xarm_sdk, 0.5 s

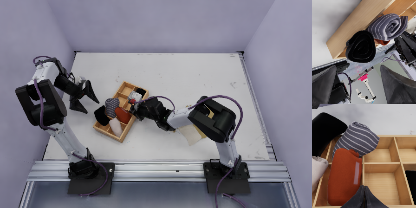R 281 143 62, 40 86 -32, 90 -43 0, 3. L 281 327 119, -13 -56 -82, 42 -78 47, 77. Camera -99 12 860, 46 0 -89, 0 -100 0
right.set_servo_cartesian([280.9, 142.9, 61.5, -179.6, -71.5, 64.4])
right.set_gripper_position(34)
left.set_servo_cartesian([280.9, 326.7, 118.7, 149.9, 19.4, 17.3])
left.set_gripper_position(765)

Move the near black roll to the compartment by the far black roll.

right.set_gripper_position(0)
left.set_servo_cartesian([273.3, 295.0, 75.8, 150.3, 18.8, 16.8])
left.set_gripper_position(771)
